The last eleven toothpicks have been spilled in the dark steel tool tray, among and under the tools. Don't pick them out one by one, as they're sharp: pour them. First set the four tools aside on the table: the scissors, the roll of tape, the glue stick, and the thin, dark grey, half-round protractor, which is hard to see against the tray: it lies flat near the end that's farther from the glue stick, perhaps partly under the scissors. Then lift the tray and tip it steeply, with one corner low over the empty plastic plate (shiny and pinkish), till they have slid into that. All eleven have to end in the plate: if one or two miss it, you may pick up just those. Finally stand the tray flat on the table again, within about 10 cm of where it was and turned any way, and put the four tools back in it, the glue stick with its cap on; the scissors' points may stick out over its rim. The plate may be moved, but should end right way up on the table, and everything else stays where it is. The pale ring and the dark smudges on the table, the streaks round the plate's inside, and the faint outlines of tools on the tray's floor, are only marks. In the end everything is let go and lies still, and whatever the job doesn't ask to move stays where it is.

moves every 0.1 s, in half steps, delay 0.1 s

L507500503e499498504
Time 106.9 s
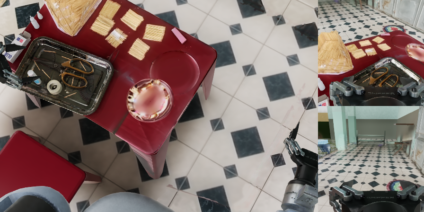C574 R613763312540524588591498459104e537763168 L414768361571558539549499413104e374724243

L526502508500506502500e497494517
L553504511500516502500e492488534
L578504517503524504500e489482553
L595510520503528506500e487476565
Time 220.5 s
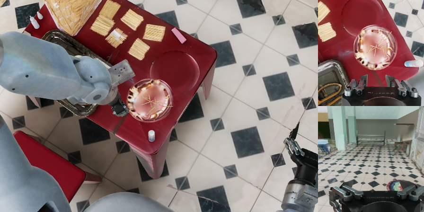C574 R613763312540524588591498459104e537763168 L479777329516598509549500413042e420626312

L548504439
L547504441
L530504460
L523504470498502502500
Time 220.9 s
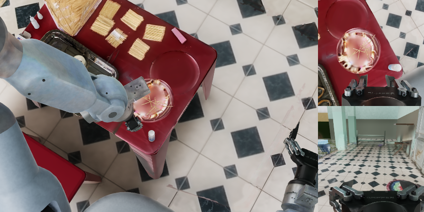C574 R613763312540524588591498459104e537763168 L488777319516598509549500413042e427627315

L524504472
L525502471
L518504475
L515504479
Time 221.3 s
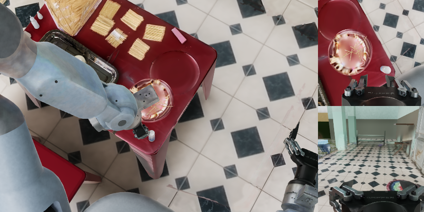C574 R613763312540524588591498459104e537763168 L493777314515598509549500413042e433628317

L511502482
L512502486
L510502486
L510502486
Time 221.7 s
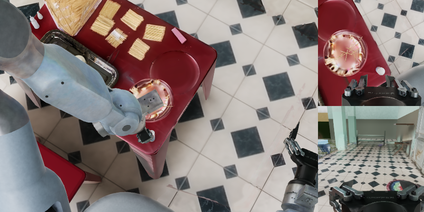C574 R613763312540524588591498459104e537763168 L495778311515598508549500413042e435628318

L510502486
L507502491
L501502494
L499502496
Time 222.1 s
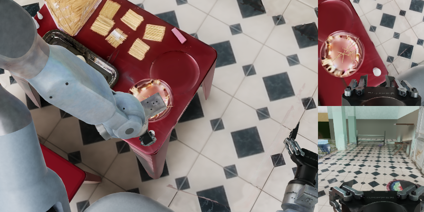C574 R613763312540524588591498459104e537763168 L496778310515598508549500413042e437629318

hold
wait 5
L506524501
L510542500
L508546501
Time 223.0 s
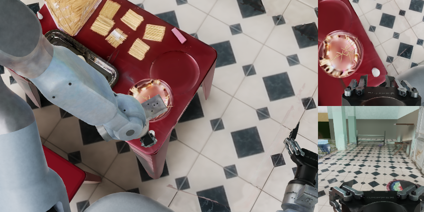C574 R613763312540524588591498459104e537763168 L497781309515598508549500413042e439630320

L504528501
L503522504
L503522506
L503524504
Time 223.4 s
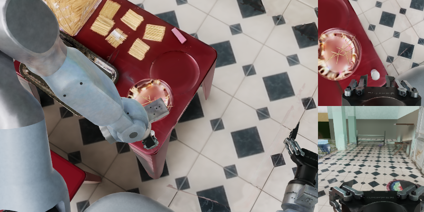C574 R613763312540524588591498459104e537763168 L498787309515599508549499413042e444636324

L501520504
L501516504
L501516504
L501516504
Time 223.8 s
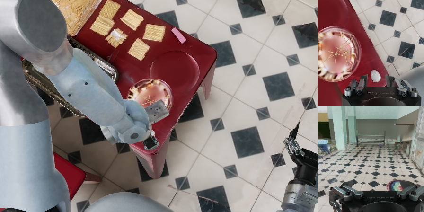C574 R613763312540524588591498459104e537763168 L498791309515599508549499413042e446639326

L503514504
L503510504
L503506504500502500466
L501502504500502500466
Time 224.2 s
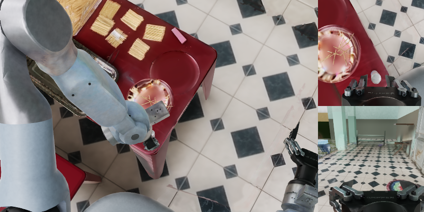C574 R613763312540524588591498459104e537763168 L498793309515599508548499413037e447641327

L500500502500500500476
L498500500500500502491
L498500502500500502491
L500500502500500500491
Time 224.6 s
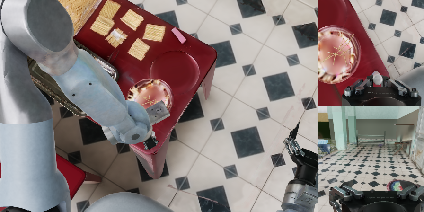C574 R613763312540524588591498459104e537763168 L498793310515599508548500412018e448641327

hold
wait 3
L495460505
L492420510
L477432532
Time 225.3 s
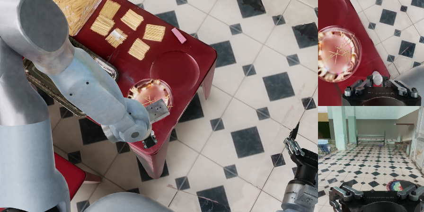C574 R613763312540524588591498459104e537763168 L498788310514599507548499412018e445638325

L462466551
L451488555
L453492559
L451496559
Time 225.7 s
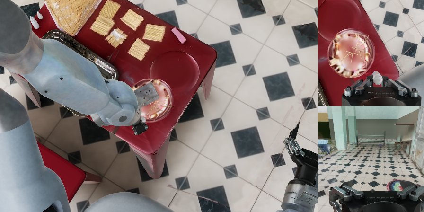C574 R613763312540524588591498459104e537763168 L491782318515599507547499412018e433630319

L448498562
L467498542
L465498545
L458498550
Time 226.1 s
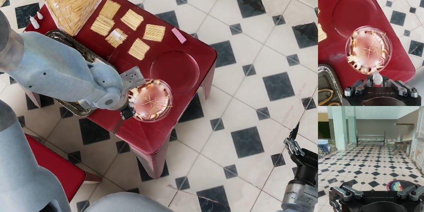C574 R613763312540524588591498459104e537763168 L483781328515599507548499412018e426630316

L448498564
L467498542e490494492
L465498543e495494493
L458498550
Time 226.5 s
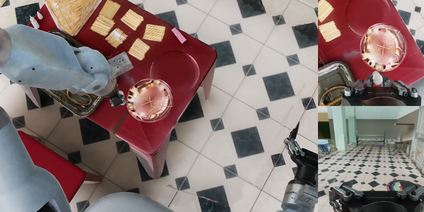C574 R613763312540524588591498459104e537763168 L475781337515599507548499412018e422629315

L448498566
L465500545
L463500543
L458500548
